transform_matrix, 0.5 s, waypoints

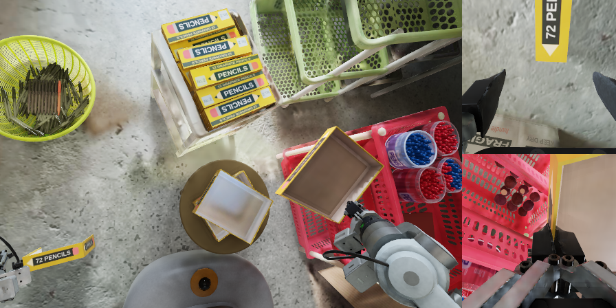R 384 -300 651, 28 -38 -88, 67 73 -10, 2. L 219 559 266, 0 0 -100, -99 -16 0, 78. Camera 442 191 1253, 11 -29 -95, -3 -96 28
right matrix: -0.686 0.672 0.281 0.384 0.562 0.734 -0.382 -0.300 -0.463 -0.104 -0.880 0.651; gripper: 0.002
left matrix: 0.165 -0.986 0.003 0.219 -0.986 -0.165 0.000 0.559 0.001 -0.003 -1.000 0.266; gripper: 0.078

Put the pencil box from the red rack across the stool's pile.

right matrix: -0.889 0.343 0.304 0.360 0.303 0.937 -0.171 -0.181 -0.344 -0.060 -0.937 0.476; gripper: 0.000
left matrix: 0.163 -0.987 0.004 0.219 -0.987 -0.163 -0.002 0.559 0.002 -0.003 -1.000 0.266
